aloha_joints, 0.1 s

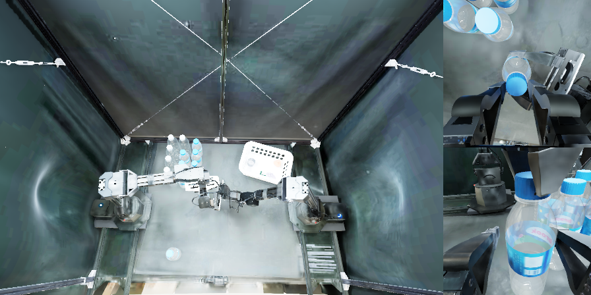R joints -9 28 29 0 -58 0, 72 99 123, 13 99 -1, 99 -13 1, 62. L joints 11 8 -3 -1 86 89, 75 83 193, 0 1 -100, 20 -98 -1, 27. Camera -230 13 1252, 45 -1 -90, 1 -100 2
[0.188, 0.139, -0.054, -0.017, 1.498, 1.546, 0.44, -0.152, 0.496, 0.510, -0.002, -1.008, -0.002, 0.99]

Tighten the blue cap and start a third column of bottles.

[0.190, 0.126, -0.044, -0.018, 1.496, 1.540, 0.25, -0.145, 0.490, 0.530, 0.017, -1.021, -0.012, 1.00]
